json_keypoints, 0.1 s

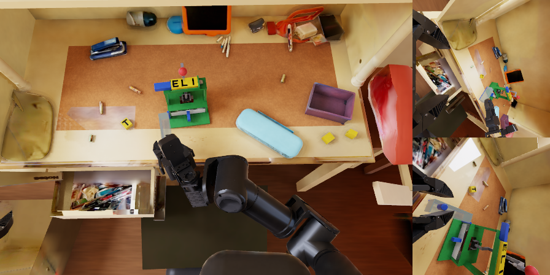R 446 181 84, 70 44 -57, 52 -85 -2, 30. L 264 545 221, 69 -42 -59, -52 -86 0, 94. Camera 150 58 974, 33 -1 -94, -2 -100 0
{"right": {"points": [362.9, 128.4, 152.2, 433.6, 201.9, 84.2, 459.3, 159.5, 83.2]}, "left": {"points": [181.0, 595.1, 291.2, 234.5, 495.7, 220.9, 293.6, 593.7, 220.4]}}

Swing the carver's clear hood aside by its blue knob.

{"right": {"points": [360.4, 158.2, 148.3, 436.8, 224.9, 79.8, 458.9, 181.9, 79.7]}}
